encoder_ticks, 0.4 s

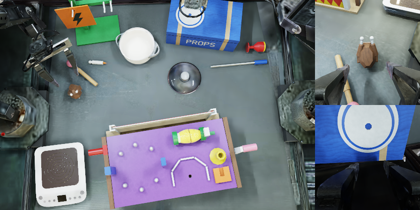R joints -46 33 -28 0 82 -125, 375 -101 124, 2 2 -100, 16 99 2, 41. L joints 76 12 44 -36 81 158, 123 310 57, -73 -41 -55, -49 87 -1, 63. Camera -163 12 949, 21 1 -98, -2 -100 -1
1526,2429,1733,2052,2977,621,41,2909,2189,2552,1639,2970,3849,63

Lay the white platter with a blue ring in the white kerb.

1528,2447,1750,2047,2960,623,42,2909,2189,2552,1639,2970,3849,63
